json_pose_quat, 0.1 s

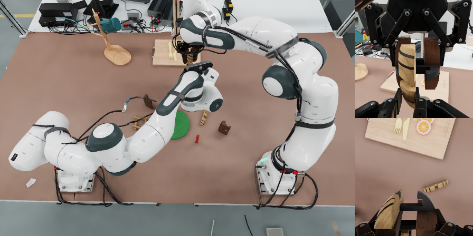R 532 -74 268, 5 2 -100, 28 -96 -1, 83. L 474 -75 242, 90 29 -33, 31 -95 0, 24. Camera -281 -27 1123, 44 2 -90, 2 -100 -1
{"right": {"position": [0.532, -0.074, 0.268], "rotation": [0.007, -0.990, -0.141, -0.026], "gripper": 0.083}, "left": {"position": [0.474, -0.075, 0.242], "rotation": [0.090, -0.807, -0.127, -0.570], "gripper": 0.024}}

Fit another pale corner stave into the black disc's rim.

{"right": {"position": [0.531, -0.074, 0.267], "rotation": [0.006, -0.990, -0.141, -0.025], "gripper": 0.044}, "left": {"position": [0.480, -0.074, 0.242], "rotation": [0.090, -0.806, -0.126, -0.572], "gripper": 0.000}}
